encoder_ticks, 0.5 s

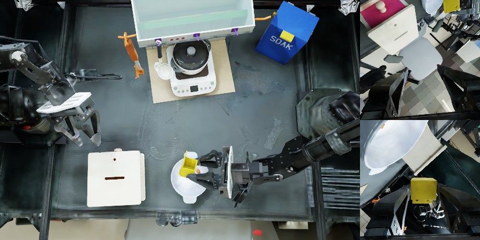R joints 34 9 43 -130 43 14, -169 -21 136, -3 95 -32, -73 20 65, 44. L joints 12 -37 42 -49 71 -54, -110 225 270, -65 -41 -64, -2 -83 56, 54. Camera -177 14 870, 20 0 -98, 2 -100 0
2433,2152,2538,565,2535,2211,44,2187,1627,2520,1488,2856,1432,54

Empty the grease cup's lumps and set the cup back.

2376,2119,2570,877,2694,1940,0,2187,1627,2520,1488,2856,1432,55
